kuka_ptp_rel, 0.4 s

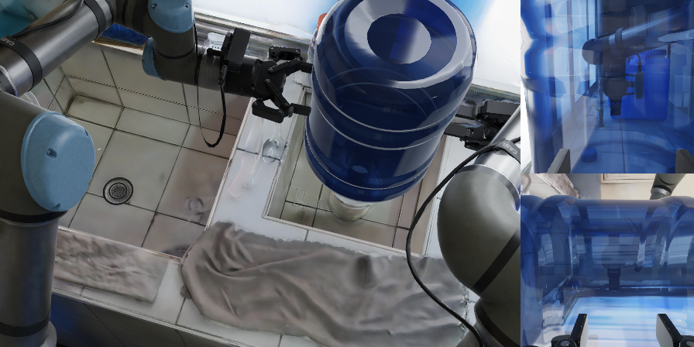R joints -115 -135 -60 -162 156 92, 564 -449 455, 0 100 0, 0 0 100, 60. L joints -100 -125 -77 -165 -11 -173, 564 -199 455, 1 -100 0, -100 -1 0, 88. Camera -93 -261 1452, 42 11 -90, 25 -97 0

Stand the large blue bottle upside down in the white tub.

R: PTP_REL {A1 -0.03, A2 -2.20, A3 -2.68, A4 4.06, A5 0.24, A6 -2.06}
L: PTP_REL {A1 -0.09, A2 -2.49, A3 -2.81, A4 6.39, A5 -0.09, A6 0.04}
L: GRIP(87.5)
